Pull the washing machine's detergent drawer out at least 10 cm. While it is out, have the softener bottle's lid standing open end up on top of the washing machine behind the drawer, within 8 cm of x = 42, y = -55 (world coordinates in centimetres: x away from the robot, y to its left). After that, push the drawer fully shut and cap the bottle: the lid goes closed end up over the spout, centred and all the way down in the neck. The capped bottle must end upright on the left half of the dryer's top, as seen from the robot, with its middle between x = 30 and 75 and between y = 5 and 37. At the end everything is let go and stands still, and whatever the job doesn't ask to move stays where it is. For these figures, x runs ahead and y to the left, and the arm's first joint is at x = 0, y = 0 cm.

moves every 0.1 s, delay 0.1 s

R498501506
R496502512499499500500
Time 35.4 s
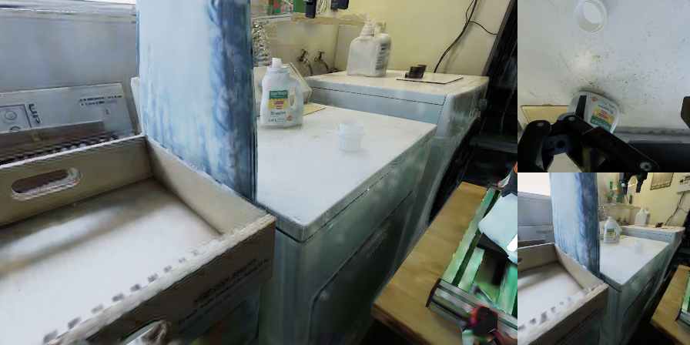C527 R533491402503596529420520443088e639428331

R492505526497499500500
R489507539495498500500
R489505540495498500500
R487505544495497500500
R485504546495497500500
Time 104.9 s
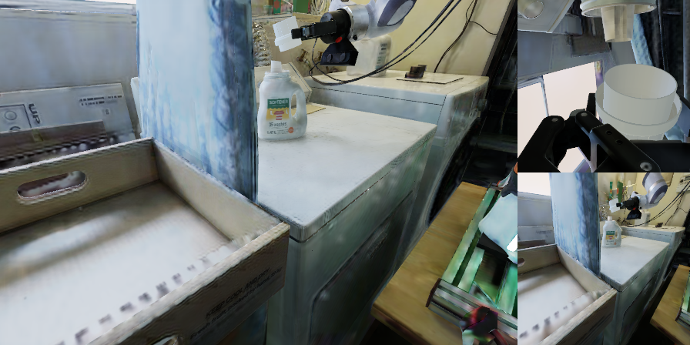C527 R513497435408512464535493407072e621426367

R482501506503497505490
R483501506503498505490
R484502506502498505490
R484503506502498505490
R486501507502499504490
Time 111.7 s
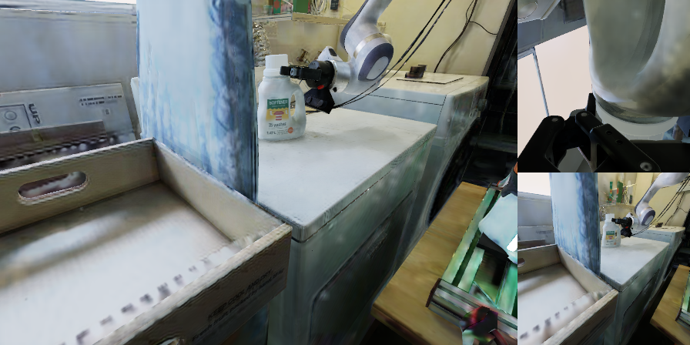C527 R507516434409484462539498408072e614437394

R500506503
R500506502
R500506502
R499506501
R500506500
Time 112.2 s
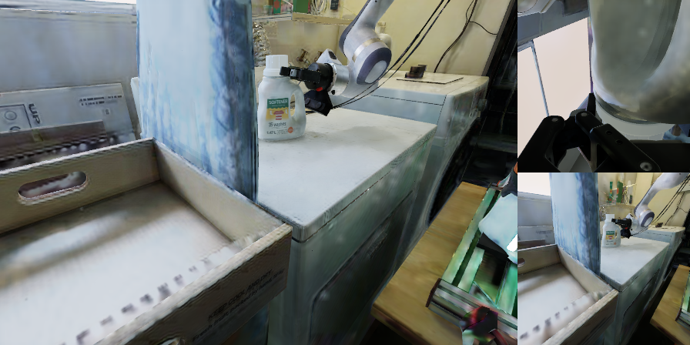C527 R507516435410480462539499408072e614439396

R500506499
R500506499
R500506499
R500504498
R500502497
R500502497501500498515
R500502497501500498515
R500502497501500498515
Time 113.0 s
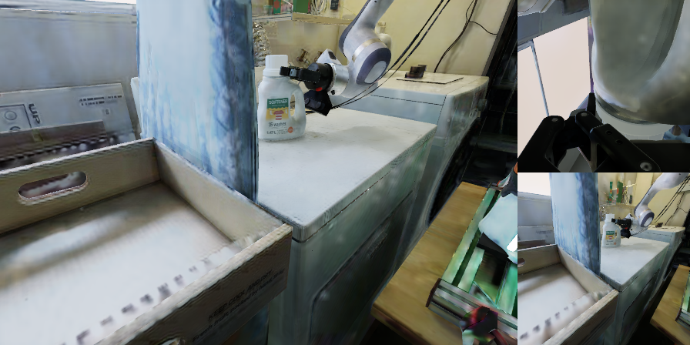C527 R507516435410480462539499408075e613439397

R501501497501500498509
R500500497
R500498497
R500498497
R501497497
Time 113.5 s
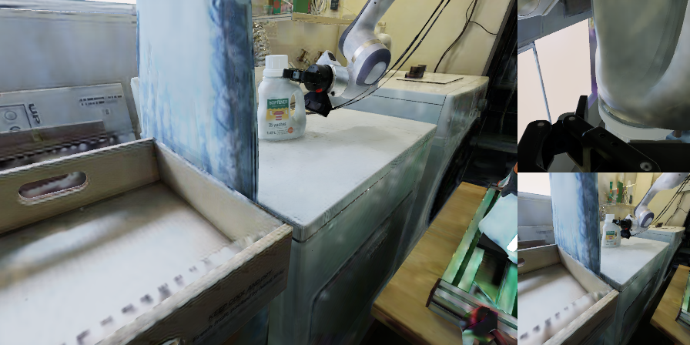C527 R507517435409481462539499408087e613439397

R501497497
R502497498
R502498498
R504497499
R506496501
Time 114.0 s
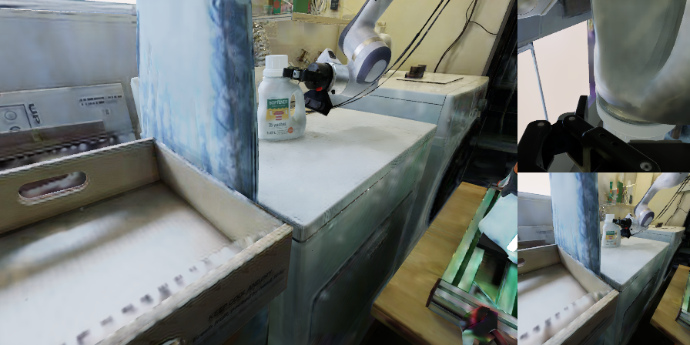C527 R507516435409482461539500408087e614439396

R513491505
R520487508
R531479512
R540472514
R544470515
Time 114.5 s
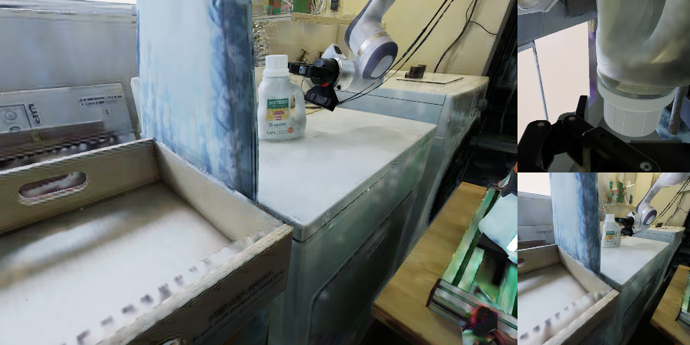C527 R512513438409483462539501408087e616437394

R544470514
R534475510
R524481506
R513488501497498501500
R506493499497498501500
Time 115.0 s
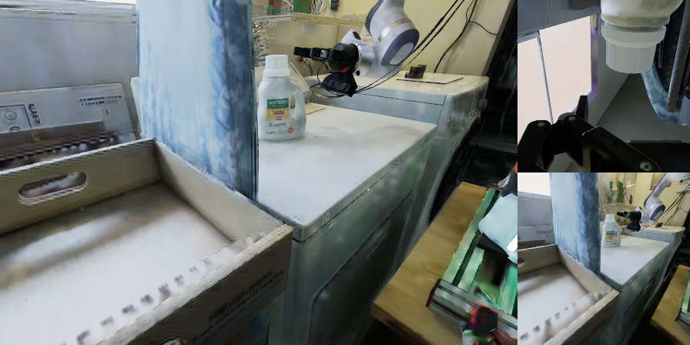C527 R525505443409484463538502407087e621434389

R503495498497498501500
R502496499497499501500
R502496499497499501500
R502496499497499501500
R502496500
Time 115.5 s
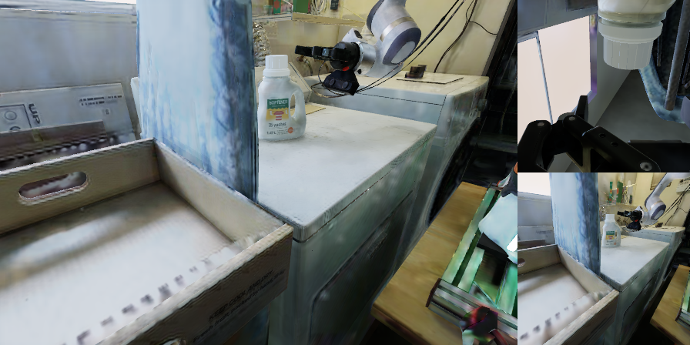C527 R526504443409484462538501408087e621433389

R501497500
hold
hold
R498500500
hold
